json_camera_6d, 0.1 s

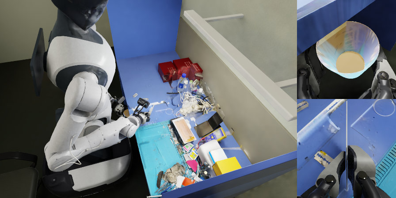R -2 97 1061, 48 -22 85, 83 42 -36, 2. L -146 123 1217, 83 51 -22, -54 64 -55, 68. Camera 935, 0 -65 -76
{"right": {"position": [-0.002, 0.097, 1.061], "rotation": [0.276, -0.880, -0.387, 0.833, 0.420, -0.360], "gripper": 0.002}, "left": {"position": [-0.146, 0.123, 1.217], "rotation": [0.137, -0.573, -0.808, -0.542, 0.639, -0.546], "gripper": 0.068}}

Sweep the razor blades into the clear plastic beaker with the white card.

{"right": {"position": [-0.003, 0.096, 1.071], "rotation": [0.276, -0.881, -0.385, 0.836, 0.417, -0.357], "gripper": 0.000}, "left": {"position": [-0.146, 0.123, 1.217], "rotation": [0.136, -0.575, -0.807, -0.542, 0.638, -0.546], "gripper": 0.050}}
